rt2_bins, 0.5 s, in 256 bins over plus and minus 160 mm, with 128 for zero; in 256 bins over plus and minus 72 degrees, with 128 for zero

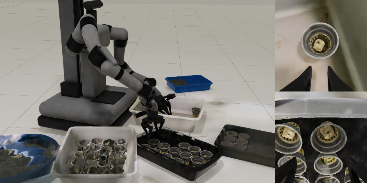R 438 -211 108, 8 -5 -100, 39 92 -2, 69. L 433 121 77, 63 -15 -76, -24 -97 0, 22. Camera 890 -1644 893, -33 88 -34, 94 35 0

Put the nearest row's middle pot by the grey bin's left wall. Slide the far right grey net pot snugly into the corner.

0 125 128 125 127 128 129 57 128 126 128 127 127 126 191
